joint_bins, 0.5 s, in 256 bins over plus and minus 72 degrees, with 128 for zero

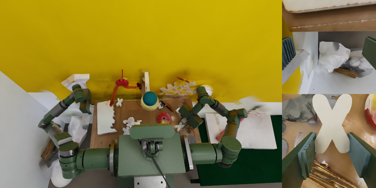R joints 156 -53 -128 -125 107 117 -34, 234 -262 64, -16 26 -95, 85 52 0, 40. L joints -131 -49 131 -129 -66 119 24, 400 404 53, 3 0 -100, -100 -2 -3, 86. Camera -114 46 1094, 51 -2 -86, -4 -100 0

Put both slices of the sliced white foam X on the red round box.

127 125 129 129 125 128 134 103 128 128 128 128 128 128 128 254
